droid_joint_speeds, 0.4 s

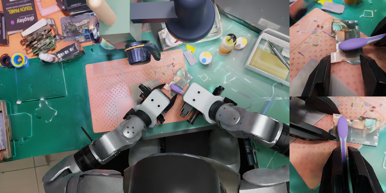R joints -21 -49 46 -42 52 50 -13, 181 -13 23, 36 62 -70, 84 -54 -4, 7. L joints 1 47 -41 -40 -30 34 14, 193 32 12, 61 -54 -58, -68 -73 -3, 35. Camera 154 -12 865, 3 13 -99, 0 -99 -13

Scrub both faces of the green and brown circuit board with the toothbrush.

[-0.04, -0.14, -0.06, 0.16, -0.05, -0.17, 0.28, 1.00, 0.00, 0.00, 0.00, 0.00, 0.00, 0.00, 0.00, 1.00]
